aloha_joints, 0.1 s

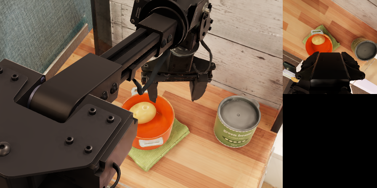R joints 1 8 15 4 69 -33, 310 11 117, -1 6 -100, 53 -85 -5, 49. Camera -21 -115 595, 52 28 -81, 47 -88 0
[0.023, 0.145, 0.262, 0.065, 1.199, -0.568, 0.97]

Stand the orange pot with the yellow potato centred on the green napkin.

[0.027, 0.136, 0.256, 0.054, 1.210, -0.549, 1.00]
